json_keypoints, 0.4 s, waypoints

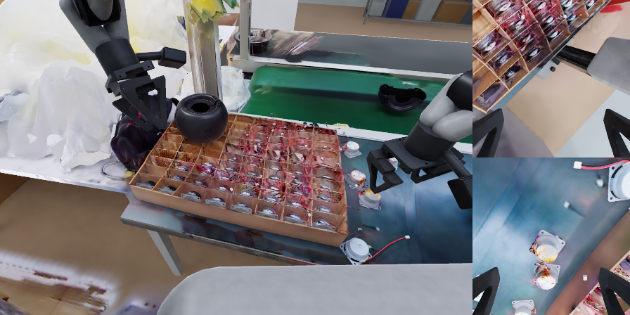R 335 -245 101, 1 0 -100, -24 97 -1, 89. L 396 209 204, -41 -37 -83, -62 -55 55, 89. Base. Camera 62 60 459, 70 0 -72, -1 -100 -1
{"right": {"points": [334.1, -244.1, 221.0, 348.4, -297.6, 101.3, 321.9, -191.5, 100.7]}, "left": {"points": [445.3, 252.8, 303.9, 361.5, 178.6, 234.2, 429.7, 238.7, 173.8]}, "base": [0.0, 0.0, 0.000]}

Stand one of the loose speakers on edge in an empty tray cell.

{"right": {"points": [334.1, -244.3, 220.9, 348.5, -297.8, 101.3, 322.0, -191.8, 100.6]}, "left": {"points": [445.4, 252.9, 303.8, 361.6, 178.7, 234.0, 429.9, 238.7, 173.6]}, "base": [19.1, 6.9, -0.007]}
